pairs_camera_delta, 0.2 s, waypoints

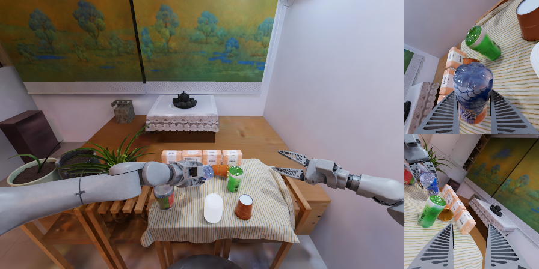R 345 119 739, -72 -19 67, 48 -83 29, 74. L -7 181 757, 46 20 87, 8 96 -26, 69. Base. Camera 646, 1 -86 -51

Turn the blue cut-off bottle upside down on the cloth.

R: position x=+0 y=+0 z=+0 rotation rx=-0.1 ry=-0.1 rz=+0.0 grip=+1 | L: position x=+4 y=-4 z=+4 rotation rx=-11.2 ry=-4.0 rz=-27.1 grip=-3 | base forward=+0 left=+0 turn_left=+0.0
